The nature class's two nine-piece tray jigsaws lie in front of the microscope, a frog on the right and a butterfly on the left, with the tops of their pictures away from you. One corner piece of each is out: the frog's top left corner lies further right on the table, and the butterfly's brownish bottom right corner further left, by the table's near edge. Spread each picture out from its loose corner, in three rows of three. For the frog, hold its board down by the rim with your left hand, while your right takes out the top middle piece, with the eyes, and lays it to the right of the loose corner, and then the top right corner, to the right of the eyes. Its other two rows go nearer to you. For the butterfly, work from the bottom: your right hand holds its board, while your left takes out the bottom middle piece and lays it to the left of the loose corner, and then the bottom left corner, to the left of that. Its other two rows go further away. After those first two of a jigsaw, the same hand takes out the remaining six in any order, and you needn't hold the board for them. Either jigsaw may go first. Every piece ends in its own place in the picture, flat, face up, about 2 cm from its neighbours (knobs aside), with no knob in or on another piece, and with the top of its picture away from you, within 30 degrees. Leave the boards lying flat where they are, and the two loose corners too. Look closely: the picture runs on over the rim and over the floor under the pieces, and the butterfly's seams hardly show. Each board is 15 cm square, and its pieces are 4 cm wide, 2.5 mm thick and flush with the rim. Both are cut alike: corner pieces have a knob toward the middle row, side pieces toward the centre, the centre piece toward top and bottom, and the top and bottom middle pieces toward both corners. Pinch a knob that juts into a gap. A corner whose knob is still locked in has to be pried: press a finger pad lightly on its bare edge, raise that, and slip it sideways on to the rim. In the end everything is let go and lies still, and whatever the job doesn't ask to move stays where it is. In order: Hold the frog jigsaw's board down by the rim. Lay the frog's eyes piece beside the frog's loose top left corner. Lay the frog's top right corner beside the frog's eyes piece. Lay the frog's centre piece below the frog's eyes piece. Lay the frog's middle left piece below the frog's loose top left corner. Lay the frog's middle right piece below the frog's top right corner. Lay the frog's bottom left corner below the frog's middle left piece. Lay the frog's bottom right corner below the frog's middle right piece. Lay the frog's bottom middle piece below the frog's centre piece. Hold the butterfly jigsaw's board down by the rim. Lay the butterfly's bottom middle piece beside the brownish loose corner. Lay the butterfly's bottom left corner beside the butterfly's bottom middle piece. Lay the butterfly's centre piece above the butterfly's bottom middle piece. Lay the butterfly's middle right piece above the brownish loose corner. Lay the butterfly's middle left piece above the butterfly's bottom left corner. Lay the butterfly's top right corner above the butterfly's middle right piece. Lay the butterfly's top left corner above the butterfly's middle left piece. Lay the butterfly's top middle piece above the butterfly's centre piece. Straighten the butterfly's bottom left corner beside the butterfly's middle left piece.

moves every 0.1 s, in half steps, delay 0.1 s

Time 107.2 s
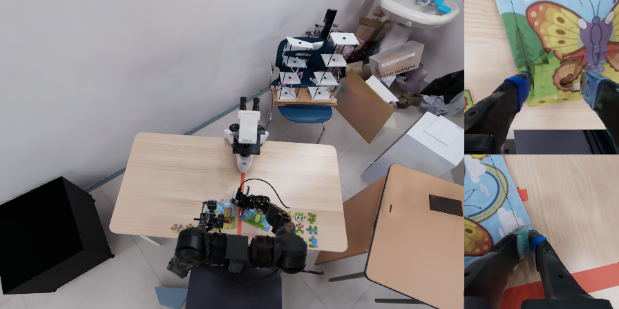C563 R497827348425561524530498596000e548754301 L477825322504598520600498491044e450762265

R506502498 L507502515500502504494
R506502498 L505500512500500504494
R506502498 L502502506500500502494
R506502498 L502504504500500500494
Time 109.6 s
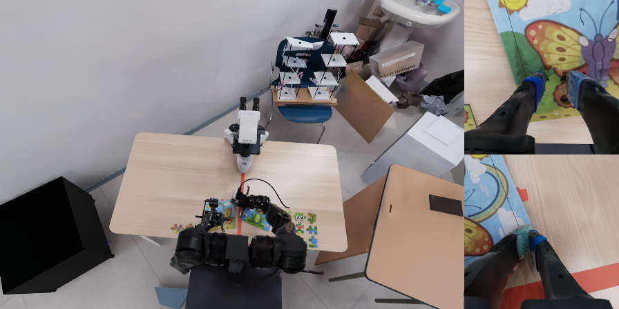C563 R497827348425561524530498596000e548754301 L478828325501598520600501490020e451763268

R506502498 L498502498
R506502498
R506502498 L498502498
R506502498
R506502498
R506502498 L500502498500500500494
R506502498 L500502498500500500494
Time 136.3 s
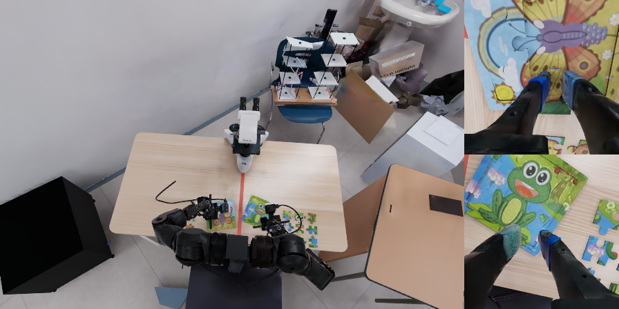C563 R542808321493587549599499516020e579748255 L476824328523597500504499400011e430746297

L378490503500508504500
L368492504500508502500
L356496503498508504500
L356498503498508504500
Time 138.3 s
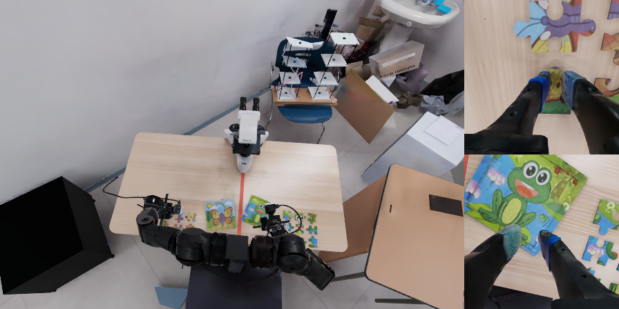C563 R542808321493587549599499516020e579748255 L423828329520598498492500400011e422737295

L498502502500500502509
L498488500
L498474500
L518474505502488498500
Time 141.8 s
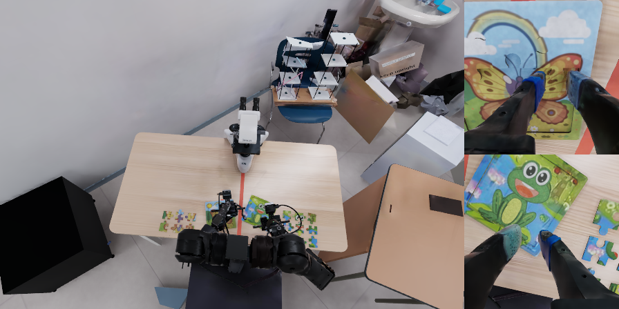C563 R542808321493587549599499516020e579748255 L496828336498598521600500509020e467766280

L502502494
L502502496
L502502496
L502502496
L502502496
L502502496
L500502496
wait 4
L500502498498498500494
L500502498500498500494
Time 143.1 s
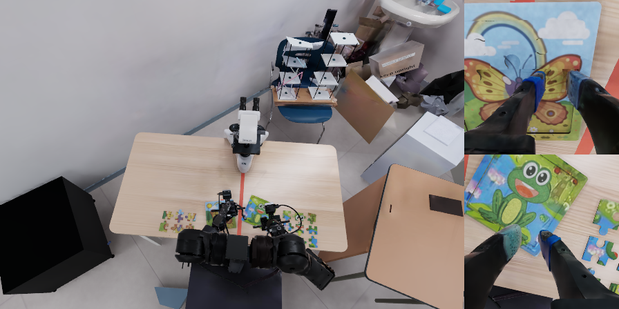C563 R542808321493587549599499516020e579748255 L496828336498598521600500510019e468766280

L498502498500500500490
L498502498500500500492
L500500500500500500493
L502500500500500500495
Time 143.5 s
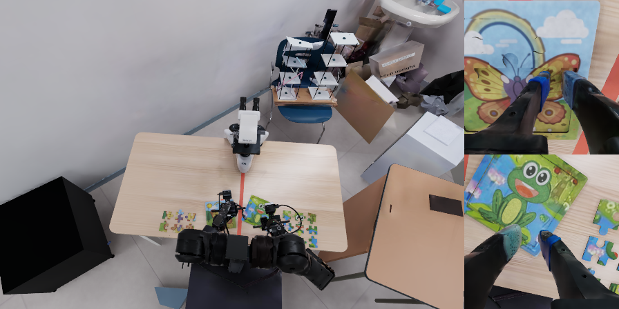C563 R542808321493587549599499516020e579748255 L496828336498598521599500510011e468766279

L502500500500500500495
L502492504502500500504
L505486508
L505480508
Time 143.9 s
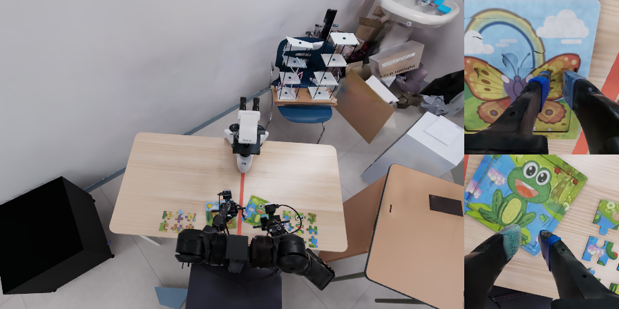C563 R542808321493587549599499516020e579748255 L497828334498598519600500510011e468766279

L503476514
L479472520508502499500
L453472520508504499500
L417478520508508501500e454498481
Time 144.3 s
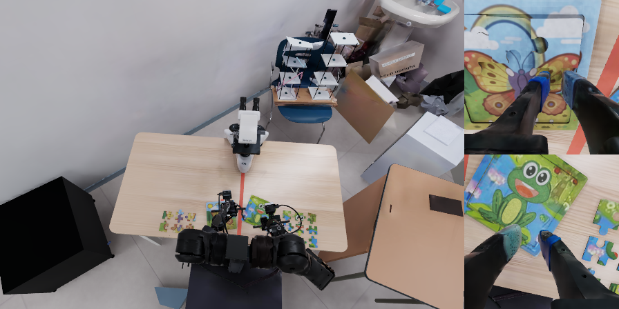C563 R542808321493587549599499516020e579748255 L493825334500598518600499508011e464766278

L399480520506512502500e444494480
L377486519506512502500
L369488522506512502500
L373492522506512504500
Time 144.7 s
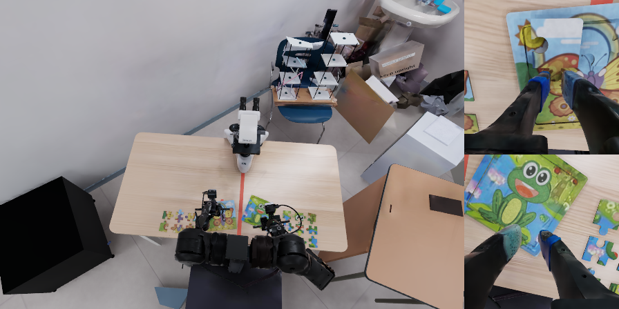C563 R542808321493587549599499516020e579748255 L474824334502598517600498500011e453764275

L383494521506512504500
L409502517506510504500
L427508516504506504500
L465508513
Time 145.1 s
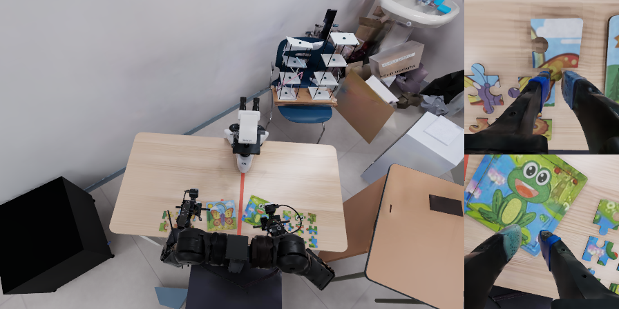C563 R542808321493587549599499516020e579748255 L451826335502598518600500491011e442760274

L489506513
L501500518508502499500
L501498518506502502500
L501496518
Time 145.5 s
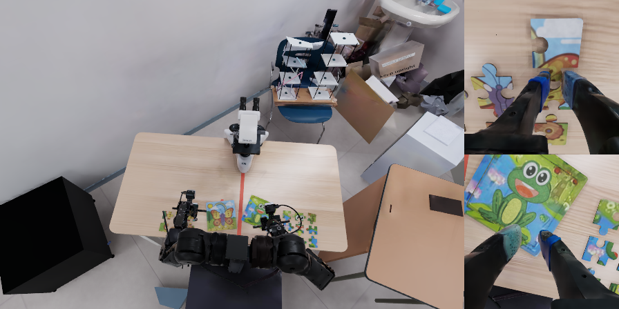C563 R542808321493587549599499516020e579748255 L449828335502598517600500491011e441760274

L503492518506500500500
L501490518508500499500
L501490518506500502500
L502490520506500502500
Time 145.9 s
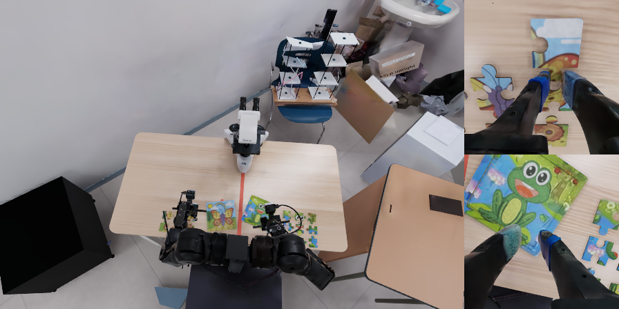C563 R542808321493587549599499516020e579748255 L449828335502598518600500491011e441760274

L503492514
L503494510
L500498506
hold
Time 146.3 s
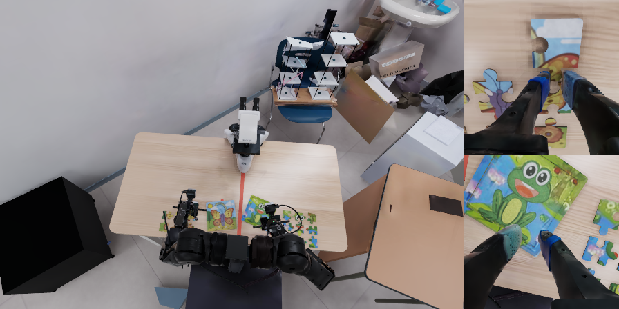C563 R542808321493587549599499516020e579748255 L450827336502598519600500491011e442760275

hold
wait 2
L500504500
L500508502
L498506500500500500514
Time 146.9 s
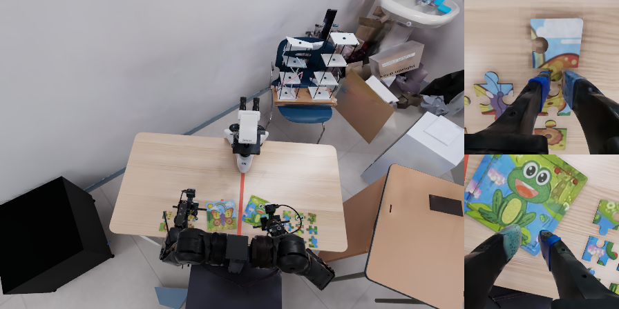C563 R542808321493587549599499516020e579748255 L450828337501598520600500491011e442760275

L500502498500502500509
L500488496
L498478496
L529474492498496498500
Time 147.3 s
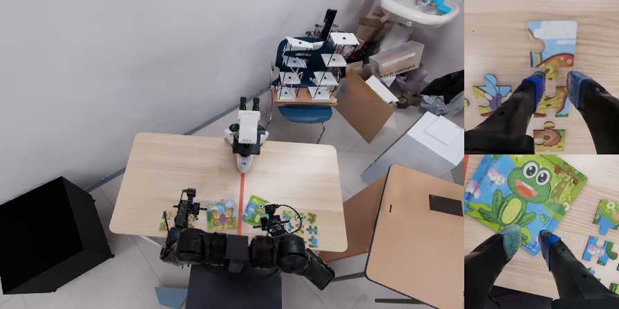C563 R542808321493587549599499516020e579748255 L450827338502598521600500490020e442760275

L555476486498488500500
L597484481500486498500
L624494472500484496500
L612508473500486496500
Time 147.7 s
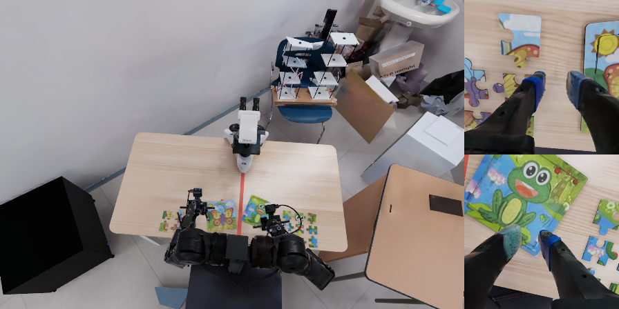C563 R542808321493587549599499516020e579748255 L462822336498598521600502501020e447762273

L591516477498490496500
L545520485498494498500
L514520493
L496516496
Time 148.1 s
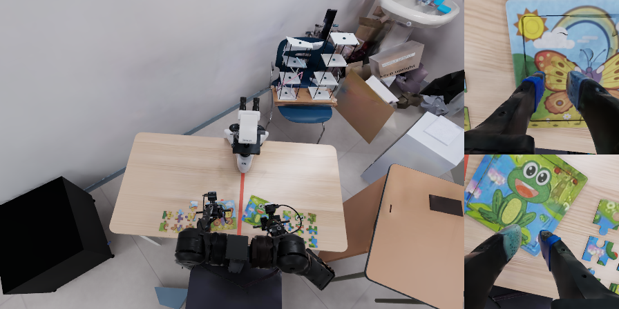C563 R542808321493587549599499516020e579748255 L478825332500598521600499507020e456765272

L496512494
L498506496
L500504496
L500504496
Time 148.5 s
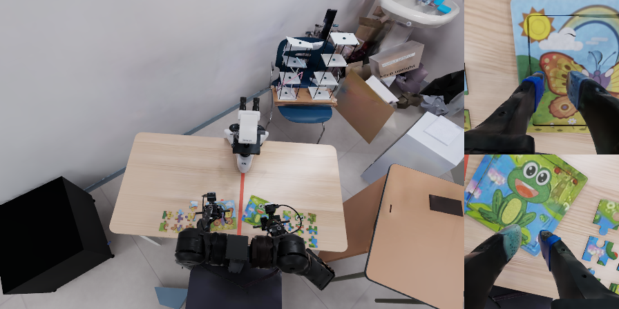C563 R542808321493587549599499516020e579748255 L477826332498598520600500507020e456765272

L498504496
hold
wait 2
L498506500
L496510502
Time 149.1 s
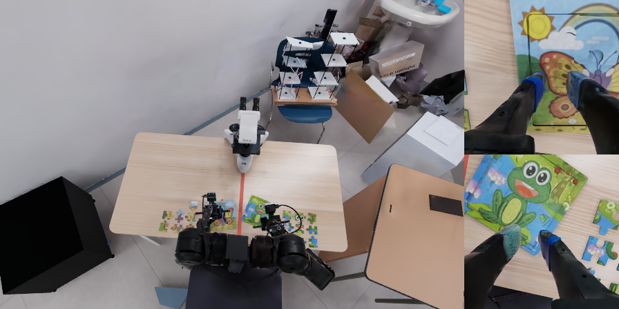C563 R542808321493587549599499516020e579748255 L477827332499598520600500507020e456765272

L496510500
L498508500
L500504502
hold
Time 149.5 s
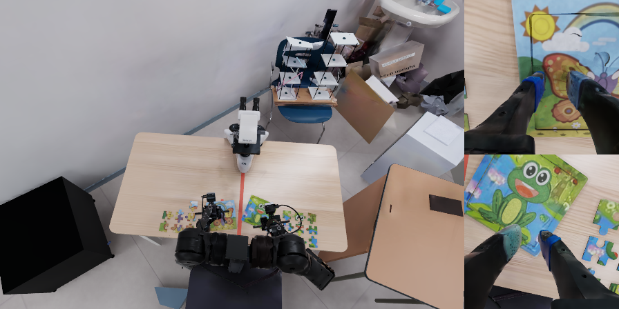C563 R542808321493587549599499516020e579748255 L476828332499598520600500507020e456765272

hold
hold
L500504498
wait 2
L498504498
L498504498498500502494
L498504498498500502494
L498504496498500502490
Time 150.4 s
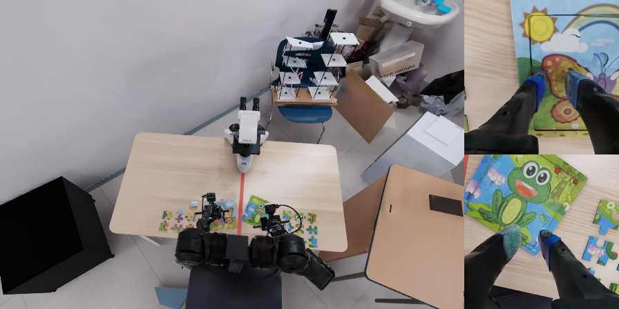C563 R542808321493587549599499516020e579748255 L477828332499598520600499507016e456765273

L498504496500500502491
L498502498500500502493
L498502498500500502495
L498502496500500500495
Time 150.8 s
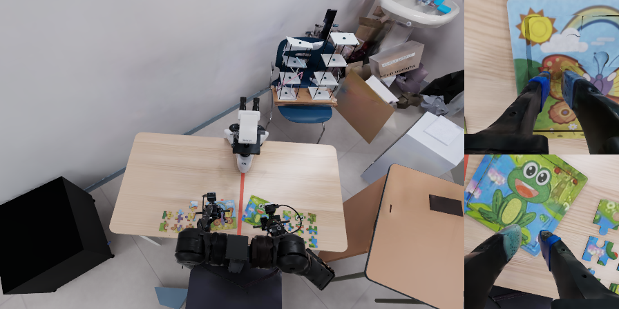C563 R542808321493587549599499516020e579748255 L477828333499598521600499507011e457765273

L500494500500500500504
L504484504502500498500
L506480506
L504478506
